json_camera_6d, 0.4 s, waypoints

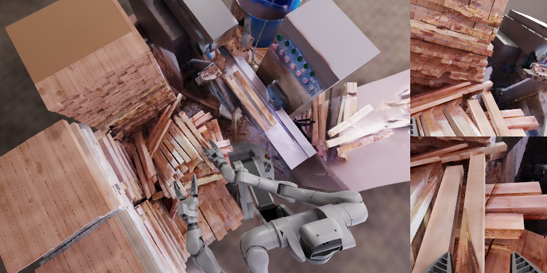R 7 50 1268, -41 -54 74, 78 -62 -1, 55. L -119 244 1034, -22 -84 49, 89 -38 -26, 119. Camera 1208, 0 -18 -98
{"right": {"position": [0.007, 0.050, 1.268], "rotation": [-0.461, -0.574, -0.677, 0.785, -0.619, -0.010], "gripper": 0.055}, "left": {"position": [-0.119, 0.244, 1.034], "rotation": [-0.410, -0.376, -0.831, 0.885, -0.383, -0.264], "gripper": 0.119}}

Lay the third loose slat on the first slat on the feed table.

{"right": {"position": [-0.010, 0.034, 1.307], "rotation": [-0.461, -0.567, -0.682, 0.783, -0.622, -0.012], "gripper": 0.056}, "left": {"position": [-0.119, 0.245, 1.034], "rotation": [-0.410, -0.378, -0.830, 0.885, -0.384, -0.263], "gripper": 0.119}}
